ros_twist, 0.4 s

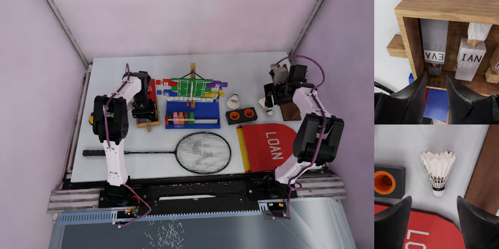R 382 -365 102, 55 13 -82, 24 -97 1, 62. L 364 191 35, -14 -1 -99, 98 11 -14, 25. Camera -184 38 978, 47 -1 -88, -4 -100 -2

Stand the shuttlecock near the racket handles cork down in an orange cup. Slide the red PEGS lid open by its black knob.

right_twist: {linear: {x: 0.033, y: -0.012, z: 0.027}, angular: {x: -0.15, y: 0.62, z: 0.03}}
right_gripper: {position: 0.062}
left_twist: {linear: {x: 0.002, y: 0.000, z: 0.001}, angular: {x: 0.00, y: 0.00, z: 0.00}}
left_gripper: {position: 0.025}
